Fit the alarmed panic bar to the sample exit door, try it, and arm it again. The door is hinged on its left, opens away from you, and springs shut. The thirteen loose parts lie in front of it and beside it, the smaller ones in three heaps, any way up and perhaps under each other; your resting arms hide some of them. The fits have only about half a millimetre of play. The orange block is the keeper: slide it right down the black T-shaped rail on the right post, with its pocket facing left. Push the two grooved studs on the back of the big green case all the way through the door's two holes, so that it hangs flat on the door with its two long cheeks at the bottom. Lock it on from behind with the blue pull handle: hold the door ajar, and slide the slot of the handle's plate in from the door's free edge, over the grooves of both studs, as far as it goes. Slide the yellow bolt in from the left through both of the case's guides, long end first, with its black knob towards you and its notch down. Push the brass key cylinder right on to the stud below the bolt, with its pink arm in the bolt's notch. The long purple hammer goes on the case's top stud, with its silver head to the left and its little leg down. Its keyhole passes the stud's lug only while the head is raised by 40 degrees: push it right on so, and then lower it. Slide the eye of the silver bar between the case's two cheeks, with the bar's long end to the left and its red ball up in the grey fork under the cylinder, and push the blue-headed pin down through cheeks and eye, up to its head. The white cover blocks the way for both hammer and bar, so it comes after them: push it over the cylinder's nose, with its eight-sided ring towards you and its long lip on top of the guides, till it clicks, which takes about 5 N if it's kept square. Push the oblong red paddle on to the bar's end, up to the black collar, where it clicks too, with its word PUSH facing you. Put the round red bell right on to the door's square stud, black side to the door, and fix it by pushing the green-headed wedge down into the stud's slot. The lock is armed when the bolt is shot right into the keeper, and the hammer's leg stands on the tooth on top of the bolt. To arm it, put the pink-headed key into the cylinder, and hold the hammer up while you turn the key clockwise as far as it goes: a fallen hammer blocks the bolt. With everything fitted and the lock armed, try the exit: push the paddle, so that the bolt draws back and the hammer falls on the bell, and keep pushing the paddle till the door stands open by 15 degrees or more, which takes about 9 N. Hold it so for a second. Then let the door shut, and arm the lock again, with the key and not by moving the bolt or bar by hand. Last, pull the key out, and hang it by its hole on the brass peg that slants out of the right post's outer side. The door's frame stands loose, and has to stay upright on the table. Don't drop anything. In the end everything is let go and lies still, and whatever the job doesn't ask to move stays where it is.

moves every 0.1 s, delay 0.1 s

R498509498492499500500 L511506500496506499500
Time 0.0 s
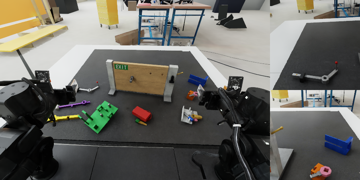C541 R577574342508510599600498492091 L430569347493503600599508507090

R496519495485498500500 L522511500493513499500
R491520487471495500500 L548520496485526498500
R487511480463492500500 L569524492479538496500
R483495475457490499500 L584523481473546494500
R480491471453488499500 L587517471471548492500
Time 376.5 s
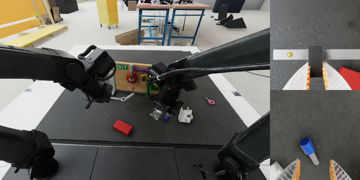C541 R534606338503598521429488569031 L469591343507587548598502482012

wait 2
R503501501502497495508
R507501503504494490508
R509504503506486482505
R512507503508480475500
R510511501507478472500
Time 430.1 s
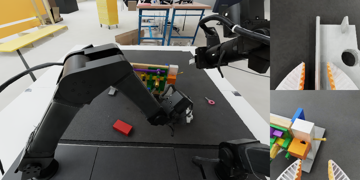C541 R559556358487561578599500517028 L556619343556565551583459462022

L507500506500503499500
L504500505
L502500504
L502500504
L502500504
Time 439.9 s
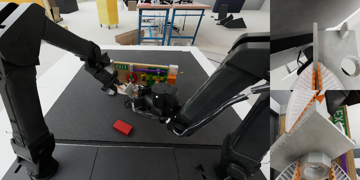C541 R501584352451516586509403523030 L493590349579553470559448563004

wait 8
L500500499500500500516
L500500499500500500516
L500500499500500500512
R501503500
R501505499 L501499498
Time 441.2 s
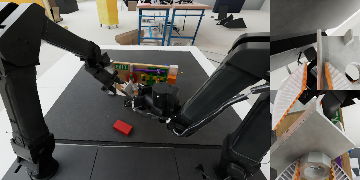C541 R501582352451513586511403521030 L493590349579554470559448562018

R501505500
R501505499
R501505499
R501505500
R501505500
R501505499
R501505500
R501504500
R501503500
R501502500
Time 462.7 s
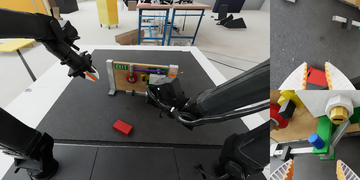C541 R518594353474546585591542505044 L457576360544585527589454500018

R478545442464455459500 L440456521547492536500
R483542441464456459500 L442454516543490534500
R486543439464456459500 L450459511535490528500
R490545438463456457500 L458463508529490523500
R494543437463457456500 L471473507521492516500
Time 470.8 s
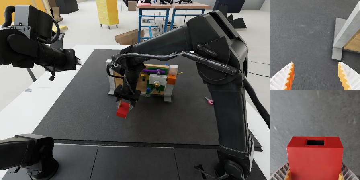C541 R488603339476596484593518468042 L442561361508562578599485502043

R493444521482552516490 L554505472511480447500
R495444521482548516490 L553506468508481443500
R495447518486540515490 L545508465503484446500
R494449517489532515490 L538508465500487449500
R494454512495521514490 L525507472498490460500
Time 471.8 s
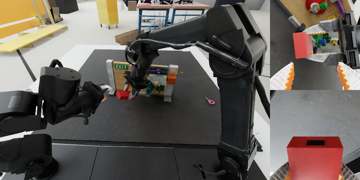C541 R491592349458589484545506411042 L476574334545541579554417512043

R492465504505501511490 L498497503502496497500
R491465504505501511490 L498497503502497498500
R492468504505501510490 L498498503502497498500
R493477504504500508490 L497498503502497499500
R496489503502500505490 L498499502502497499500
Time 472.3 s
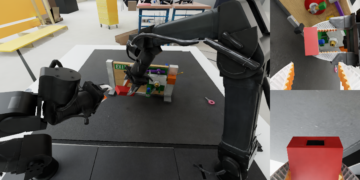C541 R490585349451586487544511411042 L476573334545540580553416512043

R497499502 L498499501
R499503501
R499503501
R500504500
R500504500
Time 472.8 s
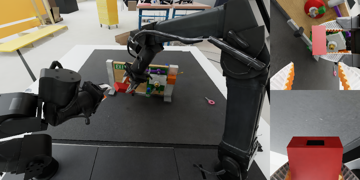C541 R489583350448585488543514411042 L475573335543539581552415512043

R501504499
R501504499
R501504499
R501504499
R501504499
R501504499 L506496504501502498500
R501504499 L512492508501503496500
R501504499 L517494516501503496500
R501503499 L521498521500504497500
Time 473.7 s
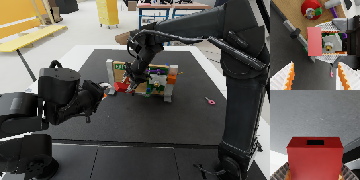C541 R489583350448585489543514411042 L476572336544537582550414512043

R501503499 L520499522500504499500
R501503499 L520497520501504498500
R501503499 L518494518503505498500
R501503499 L518492517503505497500
R501503499 L517492517503504497500
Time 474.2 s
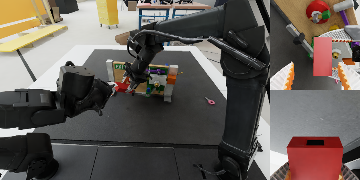C541 R489583350448585489543514411042 L480578344541541582552416516043

R501503499 L516493516503504498500
R501502500 L515493515503504498500
R501502500 L513493514502504498500
L511494511502504499500
L509494509501503500500
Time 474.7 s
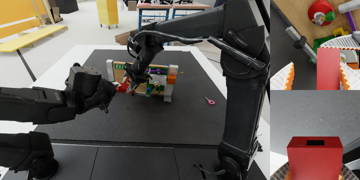C541 R489583350449585489543514411042 L482581349541542581552416517043

L508493506501503500500
L507493505501503500500
L507492505501503500500
L507492505501503500500
L507492505501503500500
L507491505501503500500
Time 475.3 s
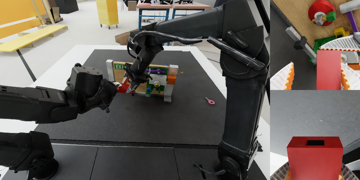C541 R489583350449585488543514411042 L482582349540542581553417517043

L507491503501503500500
L505494501
L502499500
hold
hold
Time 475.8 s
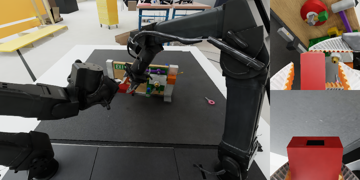C541 R489583350449585488543514411042 L484579350543541581553416514043

hold
L499501500500500500463
L499501500500500500463
L499501500499500500483
L500500500500500500488
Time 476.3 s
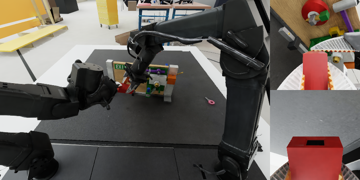C541 R489583350449585488543514411042 L484579350543541580553417515020

L500500500500500500488
L500500500500500500488
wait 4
R500499501500500500528
R500498502500500500528
R500498502500500500520
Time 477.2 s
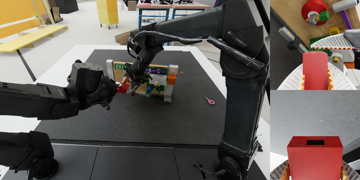C541 R489583350449585488543514411058 L484579350543541580553417515020

R500498502
R500498502
R500497502
R500497502
R500498502
hold
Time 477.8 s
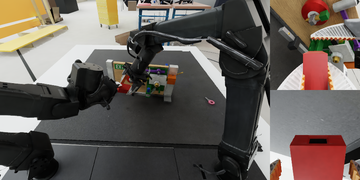C541 R489583351448585489543514411068 L484579350543541580553417515020

hold
R502501499
hold
hold
hold
hold
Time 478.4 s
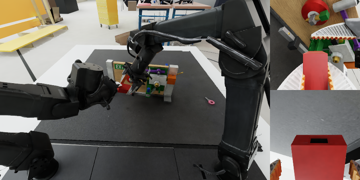C541 R489583351448585488543514411068 L484579350543541580553417515020

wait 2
R500500501 L500500499
L500501499
L500501500
L498509501494504505490
L496518502488508509490
L492540482470521515490
L490559458453534518490
L488556452444534510490
L487546453440528502490
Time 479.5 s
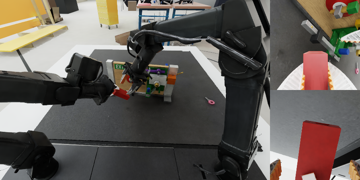C541 R489583351448585488543514411068 L479591350546571554568433529020

L492529468441514492490
L498516483444503485490
L500511495445494481490
L499509500445489479490
L496507506446484476490
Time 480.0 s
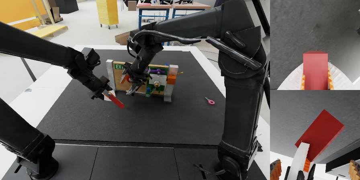C541 R489583351448585488543514411068 L474600354558582504560454566020

L494505509446481475490
L490505511449479474490
L488504514451477474490
L489505510459480477490
L490504508464482481490
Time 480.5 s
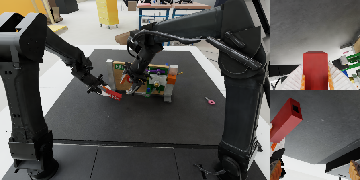C541 R489583351448585488543514411068 L467607368576564488534477591020

R501500499 L495501500473487486490
R501500498 L498500496479491490490
R504498496498500499500 L502497489483494492490
R508497493497499498500 L505496487484496493490
R514488493497499497500 L505496485484496494490
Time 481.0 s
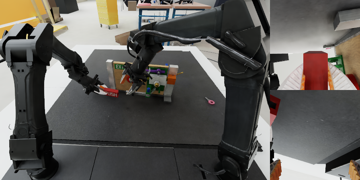C541 R489583350449585487543512411068 L463610374583554489522486597020

R519479493497499497500 L505496485484497494490
R519470503501500499500 L505496484484497494490
R518465510505502500500 L505497485484497494490
R509471523518506500500 L504497485486497496490
R501478533530510499500 L503497488489498497490
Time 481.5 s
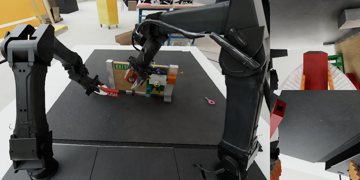C541 R494577353450586489542512410068 L464610373585551487520491597019

R494486536544516496500 L502496491492498498490
R488490537555521495500 L501498493495499499490
R485495529560524494500 L500500495497500500490
R486494528563526495500 L499501496
R489494524562527496500 L499502497
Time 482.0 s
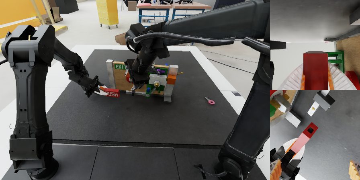C541 R493582357463586534537547420068 L465609371586548485518498598020

R491492521562527498500 L499502498
R493494515556524499500 L500502498
R495500509551521498500 L500502498
R499510505539517496500
R502514500530512494500
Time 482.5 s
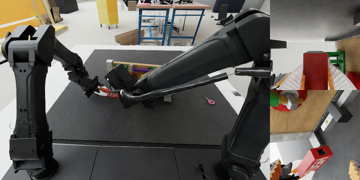C541 R488594356482556581538580453068 L465609370587548484518500598020

R504508500520508496500
R506506498512505497500
R506499498508503499500
R506496498506503500500
R506496497506502500500
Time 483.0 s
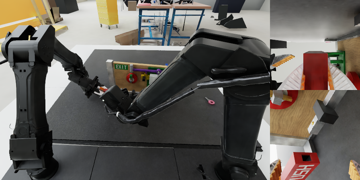C541 R487601355490544589543583464068 L465609370587548484518500598020

R506497497505502500500
R506497497505502501500
R506497497504502501500
R504497498504502501500
R502495499503502501500
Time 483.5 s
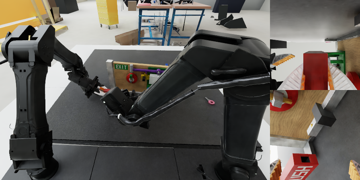C541 R489601355491542590543583465068 L465609370587548484518500598020

R501496500
hold
hold
hold
hold
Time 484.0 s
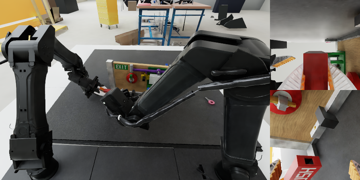C541 R489600355492540592542585467068 L465609370586548484518500598020

hold
L502500503
L504499505499499500490
L507499511
L509499517
L511499519
L512501518500499499490
L511502511
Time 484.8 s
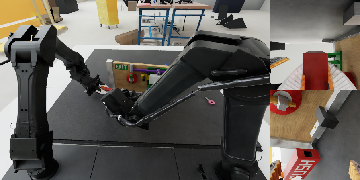C541 R489600355492539592542585467068 L466609373586549485519498598020

L510501508
L509500506
L508499504498499498490
L506499504
L505499503498499498490
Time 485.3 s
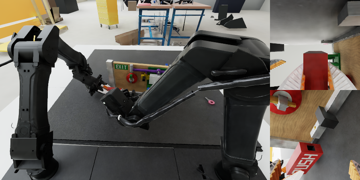C541 R489600355492539592542585467068 L468610374586549485519498598020

L504498504498499498490
L504498504498499498490
L504498504498499498490
L504498504498499498490
L504498502
L503497501
L502497500
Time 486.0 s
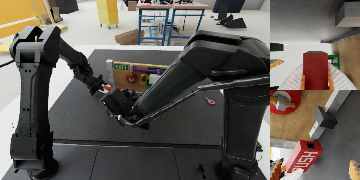C541 R489600355493540591542584467068 L469610375586549484519499598020

hold
hold
hold
hold
hold
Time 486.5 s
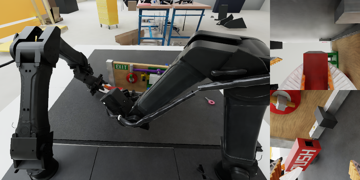C541 R489600355492540591542584467068 L470609375587548485518499598020

L500500498499500500490
L501499497498500500490
L503499497497501500490
L505499497497501499490
L506499498
L506500498
L505500499
L505500499
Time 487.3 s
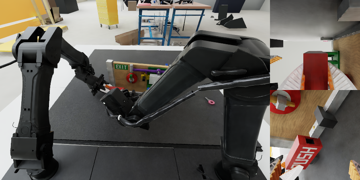C541 R489600355492540591542584467068 L472609374587547483519501598020

L504500499
L504500499
L503500499
L503500499
hold
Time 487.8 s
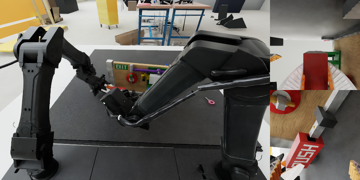C541 R489600355492540591542584467068 L473609374587546482519503598020

hold
hold
hold
hold
hold
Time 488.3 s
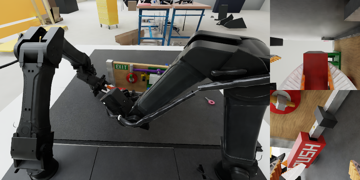C541 R489600355492540591542584467068 L474609373587546482519503598020

L500497501
L500496501
L500495501
L500495501
L500495501
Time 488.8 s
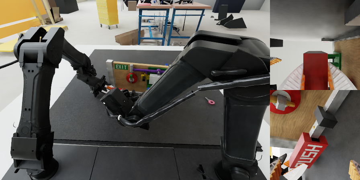C541 R489600355492540591542584467068 L474610373587546482519502598020

L500496500
L500498500
hold
hold
hold
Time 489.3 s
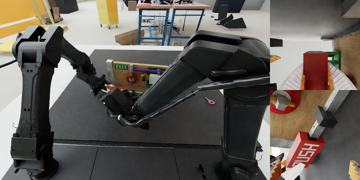C541 R489600355492540591542584467068 L474609374587546483519501598020

hold
L501500500
L502500500
L503500500499500500490
L504500500
L504500500
L505500500
L506500500
L508499500
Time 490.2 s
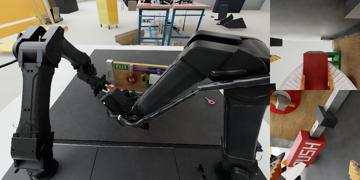C541 R489600355492540591542584467068 L474609374587547483518503598020

L511498499
L511498497500502499490
L511498496
L511498496
L511498496
